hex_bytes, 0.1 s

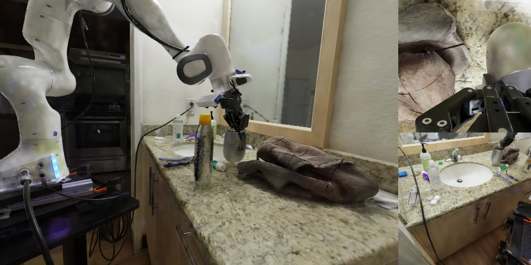R 155 102 687, 38 92 10, -37 5 93, 8. Camera 219, 1 14 99, 100 -4 0

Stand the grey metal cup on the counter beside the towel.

80B7FA823800800800FED
